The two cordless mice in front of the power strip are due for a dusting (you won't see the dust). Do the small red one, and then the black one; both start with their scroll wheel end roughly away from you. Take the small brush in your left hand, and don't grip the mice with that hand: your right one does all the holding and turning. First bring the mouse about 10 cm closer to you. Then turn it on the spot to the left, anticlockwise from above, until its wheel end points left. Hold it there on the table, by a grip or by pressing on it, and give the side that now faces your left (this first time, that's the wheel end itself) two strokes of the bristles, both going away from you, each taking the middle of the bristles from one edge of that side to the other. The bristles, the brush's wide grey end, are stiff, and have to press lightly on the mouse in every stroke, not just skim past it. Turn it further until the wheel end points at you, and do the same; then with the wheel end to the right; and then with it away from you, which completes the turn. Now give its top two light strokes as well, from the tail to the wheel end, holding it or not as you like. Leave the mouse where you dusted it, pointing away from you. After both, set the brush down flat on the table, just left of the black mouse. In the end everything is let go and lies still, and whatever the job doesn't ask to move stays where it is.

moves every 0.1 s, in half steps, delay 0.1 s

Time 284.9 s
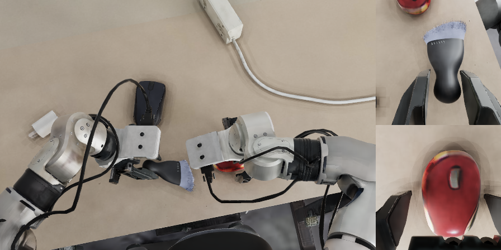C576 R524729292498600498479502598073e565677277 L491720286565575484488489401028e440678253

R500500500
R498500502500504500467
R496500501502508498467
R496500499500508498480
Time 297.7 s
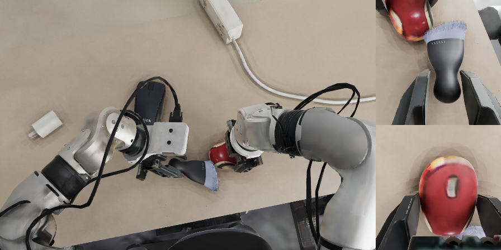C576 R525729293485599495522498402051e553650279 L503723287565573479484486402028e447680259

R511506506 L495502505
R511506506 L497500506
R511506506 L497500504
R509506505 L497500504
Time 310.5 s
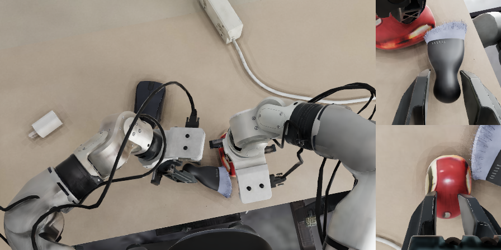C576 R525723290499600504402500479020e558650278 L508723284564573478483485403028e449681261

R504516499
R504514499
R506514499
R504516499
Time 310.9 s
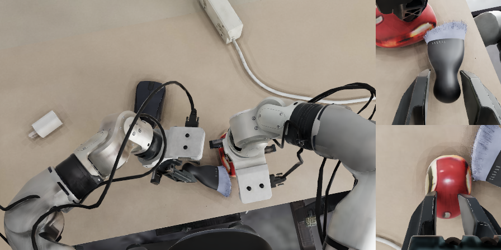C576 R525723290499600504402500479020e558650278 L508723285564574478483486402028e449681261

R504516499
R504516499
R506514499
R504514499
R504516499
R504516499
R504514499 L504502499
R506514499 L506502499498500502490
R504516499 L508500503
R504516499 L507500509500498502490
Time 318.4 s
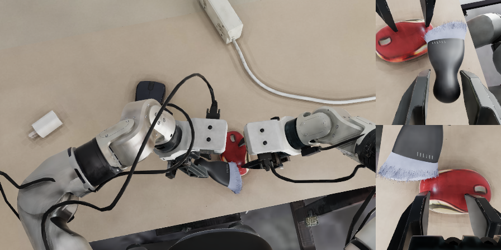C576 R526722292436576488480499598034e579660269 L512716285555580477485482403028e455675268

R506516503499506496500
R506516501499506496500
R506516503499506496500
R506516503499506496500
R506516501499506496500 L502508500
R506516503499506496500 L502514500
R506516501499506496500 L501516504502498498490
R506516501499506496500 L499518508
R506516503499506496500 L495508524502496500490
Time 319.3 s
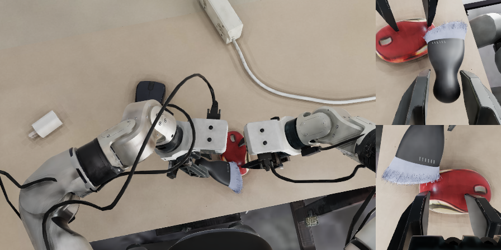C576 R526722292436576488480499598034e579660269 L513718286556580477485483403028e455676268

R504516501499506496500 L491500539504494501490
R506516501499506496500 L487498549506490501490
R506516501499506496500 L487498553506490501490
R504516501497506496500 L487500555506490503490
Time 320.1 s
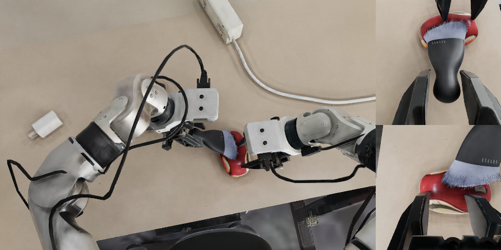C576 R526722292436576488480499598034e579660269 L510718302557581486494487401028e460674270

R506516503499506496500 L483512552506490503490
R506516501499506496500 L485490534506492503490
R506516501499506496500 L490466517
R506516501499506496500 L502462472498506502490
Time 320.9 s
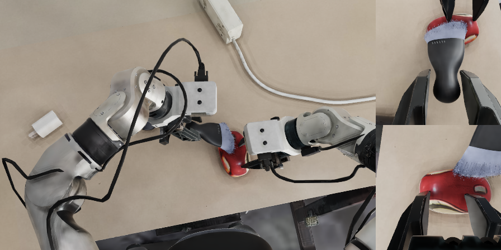C576 R526722292436576488480499598034e579660269 L509713297555582485492487401028e458672270

R506516503499506496500 L523524406490518497490
R506516501499506496500 L514528437492512497490
R506516501499506496500 L508524471496506497490
R506516501499506496500 L502520498
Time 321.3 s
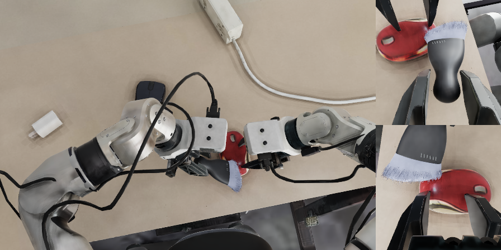C576 R526722292436576488480499598034e579660269 L512717286555580478486483403028e455676268

R504516501497506496500 L499520504500500500490
R504516501497506496500 L495510524502494500490
R506516503499506496500 L489502537504492501490
R506516503499506496500 L487498549506490501490
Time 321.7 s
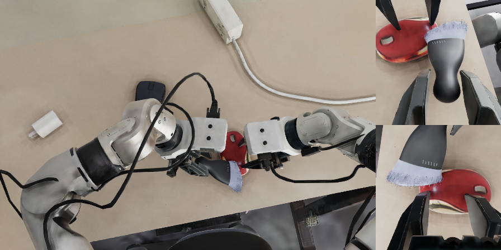C576 R526722292436576488480499598034e579660269 L512719287556579476485481403028e456676268

R506516503499506496500 L486498561510488503490
R506516503499506496500 L484502558508488503490
R506516503499506496500 L485506554508490503490
R506516503499506496500 L483510554508488503490
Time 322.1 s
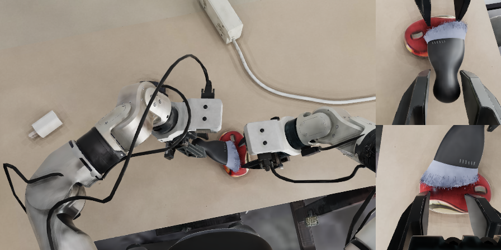C576 R526722292436576488480499598034e579660269 L511718297557580483491485401028e458675270

R506516503499506496500 L483514554508488503490
R506516503499506496500 L482516556507488505490
R506516503499506496500 L483514554505490505490
R506516503499506496500 L485490534503494504490
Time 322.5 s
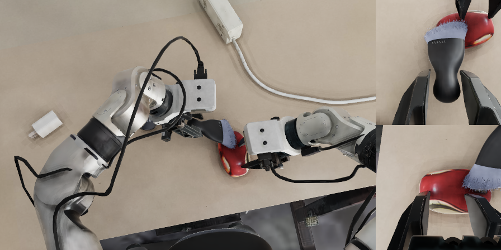C576 R526722292436576488480499598034e579660269 L509719306557581490497489401028e461674271

R506516503499506496500 L487464518
R502498502499504496507 L486460500
R497482504499502496507 L485468490
R498484500498500498505 L491482489
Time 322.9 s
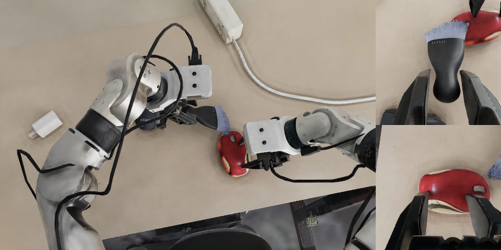C576 R527722293439578490482499598040e579659269 L505714308555583492500491400028e462672272

R497490496 L501488492
R495496495 L503494496
R494496497 L502494498
R496496497 L502494498
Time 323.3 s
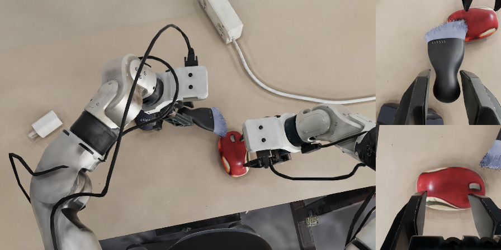C576 R527721293439579489481499598041e579658269 L505714308555583492500490400028e460671271

R496496497 L502494498
R496496497 L502496500
hold
hold
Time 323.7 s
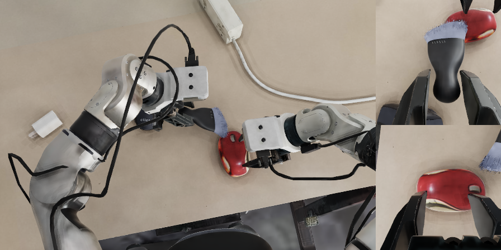C576 R526721293438578489481499598041e579658269 L505713307556583491499490400028e460671271

hold
hold
R500486500 L469488478503496494490
R500472500 L437476455507490491490
R498472502500510500529 L391484425508488487490
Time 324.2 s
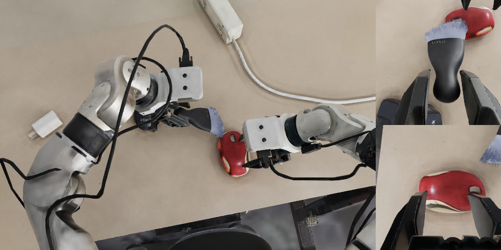C576 R527719292438577489481499598041e579657268 L498711305558582496504492400028e453671265

R496480501500518500529 L376496405510492485490
R487482508500540500517 L352508401512494483490
R478478515500556500500 L360512403515498482490
R452478526498576502500 L373512423517500482490
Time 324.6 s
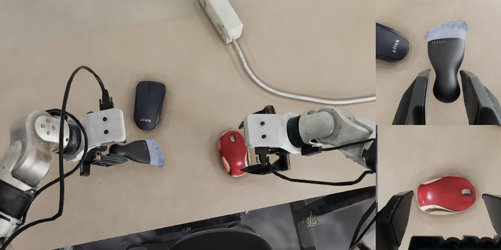C576 R525714294436577503502498600070e580655267 L470714287563578504513494401028e435669244

R433482535498588502500 L387510440518498484490
R407492548498600502500 L420506465516498488490
R395498559498606500500 L439506476509496493490
R386508568498612502500e388668570 L469502490504496497490
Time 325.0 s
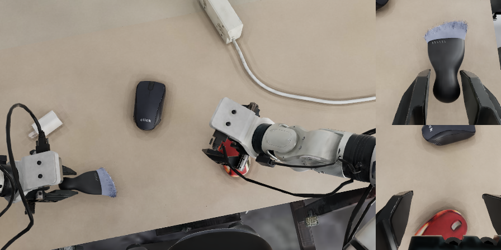C576 R508713302447576537555498584070e570660272 L455716279569572510513501401028e432666231

R390508580500618502500 L481504491
R407484591509616507500 L491504493
R436480600514614500500 L491504493
R467508566508598499500e357536465 L491506491
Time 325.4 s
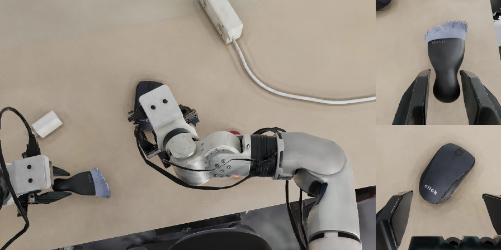C576 R487717311479577560594500533070e544681277 L453716279569571511513502401028e432666231

R487514551508588497500e377524451 L493506491
R509510538508564497500 L495504495
R516504528509546495500
R511494520510522497500
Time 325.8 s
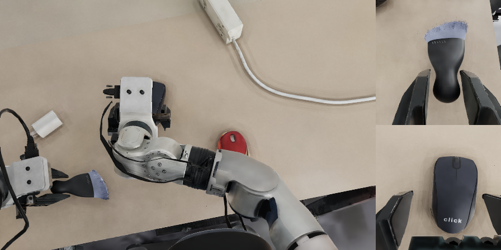C576 R485721316506577563600499491070e526685272 L453716278569572511515501401028e432666231

R499490510508508497500
R497488508508500497500
R497488506508498497500
R492486503508496499500
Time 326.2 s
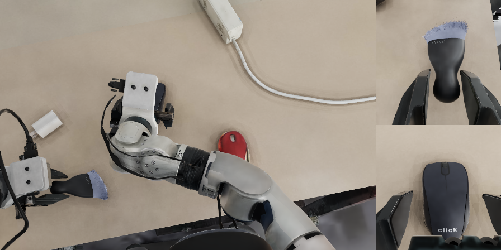C576 R486721317510577563599499486070e524684271 L453716278569572511515501401028e432666230

R492486503508494499500
R494490503506496499500
R494494499504496499500
hold
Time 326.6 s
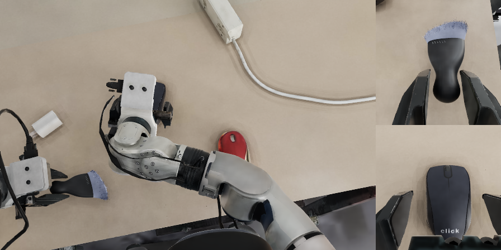C576 R485720317508575566599499488070e524684271 L452716278569572511515501401028e432666230

hold
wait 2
R500510500
R502518500
R506532503
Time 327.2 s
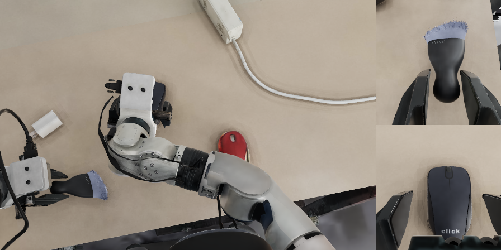C576 R485720317508574567599499489070e524685270 L452716278569572511515501401028e432666230

R508542501
R508540501
R506532503500504498500
R504520503500504498470
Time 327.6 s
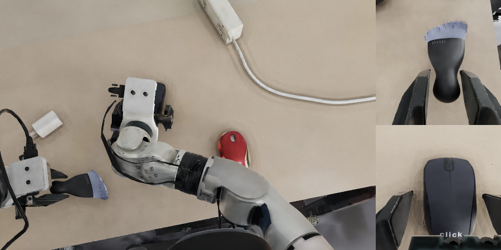C576 R485726317508574566599499488070e523686269 L452716278569572511515501401028e432666230

R506512503500504498470
R506504503500502500482
R506502503500500500487
R502502500500500500487
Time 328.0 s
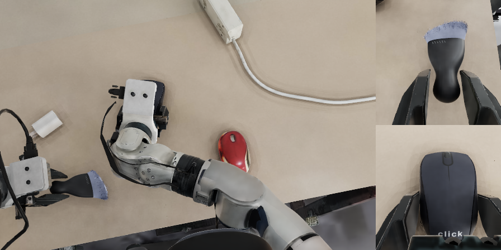C576 R486727318509574566599499487053e522686268 L452716278569572511515501401028e432666230

R500504498500500500487
R502504498
hold
hold
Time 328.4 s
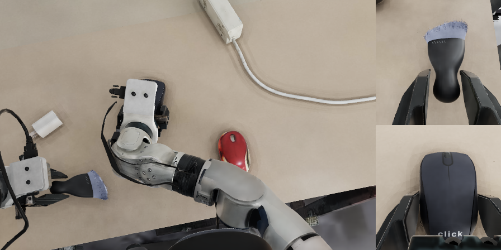C576 R486727318509574567599499487053e523687268 L452716278569572511515501401028e432666230

hold
R504500488500492500490
R505498476500484500490
R510496441498470500490
R514494411498458500490
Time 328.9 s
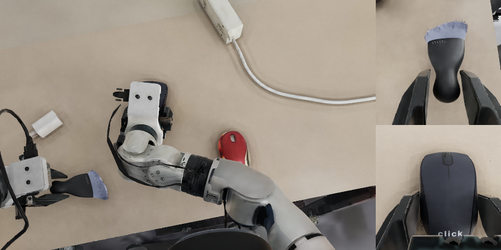C576 R488728315505574567600499494053e530690269 L452716278569572511515501401028e432666230

R511494390498450502490
R510492382500446502490e577544482
R505492406500456502490e554528485
R503492432500466502490
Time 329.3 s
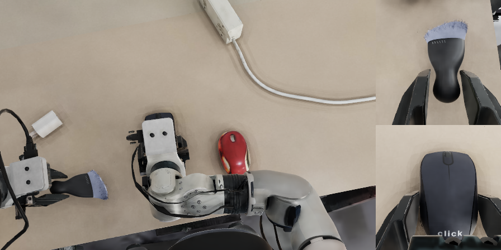C576 R492728297487574566598498521053e543696269 L452716278569572511515501401028e432666230

R499492466500470502490
R496494483498468502490
R491498491498446502490
R489496494498426502490
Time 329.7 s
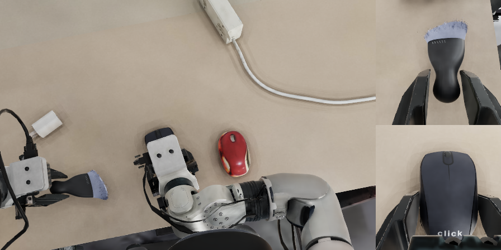C576 R493727294473574562591498542053e551694271 L452716278569572511515501401028e432666230

R491496491498406502490
R486494484494392501490
R488496484496386499490
R491496489498384500490e527446512
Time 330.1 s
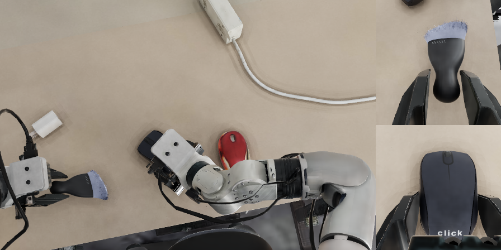C576 R492727293442575533549499587053e561684275 L452716278569572511515501401028e432666231

R499498496500396500490e509466509 L515508506498510502490
R504498503502406498490 L530516514494518503490
R505498507502432498490 L553530525487532506490
R505498509502452500490 L563542527481540510490
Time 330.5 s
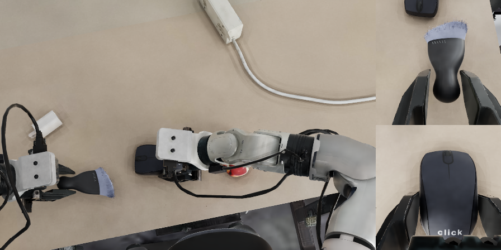C576 R491728291433574495493500600053e563678277 L458718281570572502505498400028e433670236

R503502506500478500490 L555540524482536512490
R503508510502492500490 L538534517484528512490
R503508510 L517522506491516509490
R503506508 L506510503495508505490e508494519
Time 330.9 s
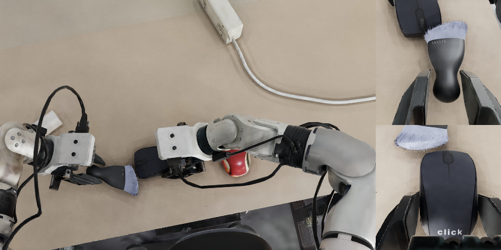C576 R490728291433573487480499598053e561677278 L467724285566573483487490401028e436677246

R505506507498506498490 Le501488506
R505506507496506497490 L504498501
R505506507496506497490 L506498501
R505504505496506497490 L506496503
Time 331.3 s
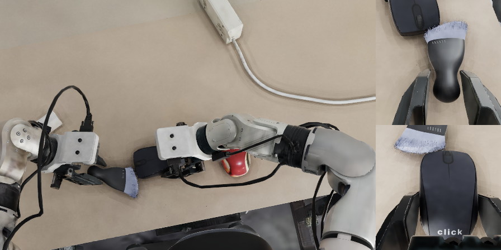C576 R490728291433573487480499598053e561678278 L466725284564575482487488402028e437676248

R505504505 L505496505
R505504505 L504498503
R507504507
R507506507
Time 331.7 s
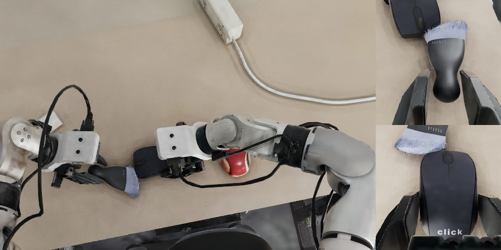C576 R490728291433573487480499598053e560678278 L467724284564575482486488402028e437676248

R507506507
R505504507
R505504505
R505504505 L504498499
R505504505 L508498497500500502490
